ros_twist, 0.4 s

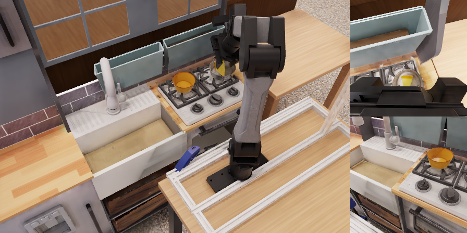R 357 -206 61, 53 -14 -84, -27 -96 -2, 50. Camera -318 420 812, 56 -34 -75, -52 -85 0

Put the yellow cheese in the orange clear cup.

twist: {linear: {x: 0.004, y: -0.001, z: -0.009}, angular: {x: 0.00, y: -0.01, z: 0.00}}
gripper: {position: 0.050}
